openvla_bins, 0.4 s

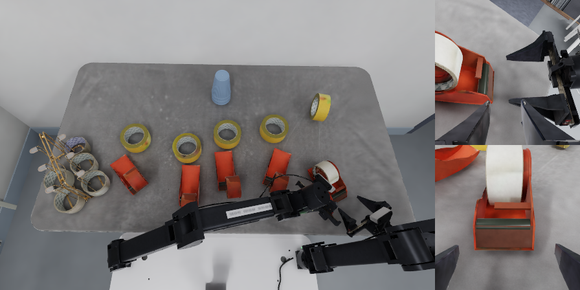R 465 210 850, -43 -51 75, 88 -42 22, 86. L 363 178 781, 82 6 56, 42 60 -68, 27. Camera 907, 1 -42 -91

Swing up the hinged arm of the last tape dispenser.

128 128 128 128 128 128 253 131 135 137 125 133 121 79
